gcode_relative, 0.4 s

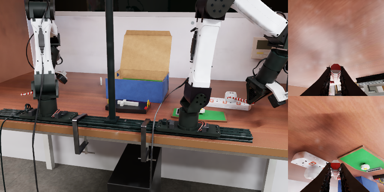R 142 -461 84, 30 26 -92, -69 72 -2, 12. L 223 420 44, -35 20 -91, -58 -81 5, 12. Camera -749 -257 367, 93 19 -31, 20 -98 1

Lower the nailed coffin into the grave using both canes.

T1 G91 G1 X2.7 Y45.4 Z50.2 A-10.6 B-4.3 C11.5 S0.0
T2 G91 G1 X-7.2 Y-31.4 Z41.9 A-4.1 B-6.8 C2.5 S0.0
